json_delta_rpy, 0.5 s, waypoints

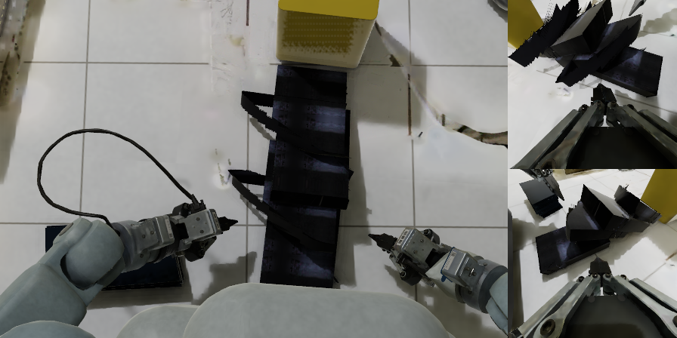R 218 -157 91, 33 64 -70, 89 -45 1, 0. L 226 79 91, 27 -66 -70, -93 -37 -1, 0. Camera 99 36 1434, 16 1 -99, 7 -100 0

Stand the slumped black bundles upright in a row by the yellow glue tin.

{"right": {"position": {"x": -4.1, "y": 12.6, "z": -9.0}, "rotation": {"roll": -0.6, "pitch": 0.7, "yaw": 3.3}}, "left": {"position": {"x": -3.4, "y": -10.5, "z": -9.4}, "rotation": {"roll": 0.4, "pitch": 0.4, "yaw": -4.4}}}
